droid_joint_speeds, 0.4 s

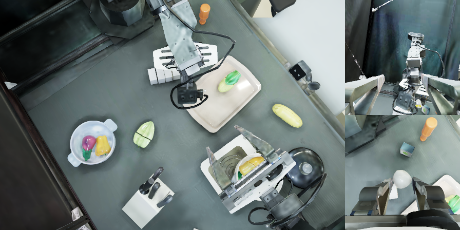R joints -4 4 26 15 82 23, -45 -215 98, -27 -37 -89, -85 52 4, 36. L joints 8 -5 56 3 -66 -11, 49 38 270, 7 -97 25, -99 -3 15, 60. Camera 161 26 758, -12 -17 -98, -82 57 0

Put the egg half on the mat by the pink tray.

[0.21, 0.11, 0.06, 0.07, -0.16, 0.06, 0.73, 0.00, 0.00, 0.00, 0.00, 0.00, 0.00, 0.00]
